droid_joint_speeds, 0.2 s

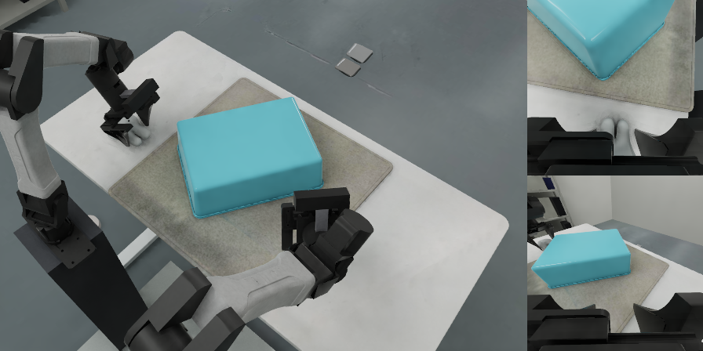R joints -5 82 42 -1 -47 -31, 351 -172 97, 58 69 -44, 76 -65 -1, 74. L joints 25 103 67 -60 29 102, 286 336 24, 12 -48 -87, -97 -25 0, 74. Camera -45 -425 932, 41 40 -82, 69 -72 0

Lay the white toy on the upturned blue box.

[0.00, 0.00, 0.00, 0.00, 0.00, 0.00, 0.00, 0.00, 0.00, 0.00, 0.00, 0.00, 0.00, 0.00]
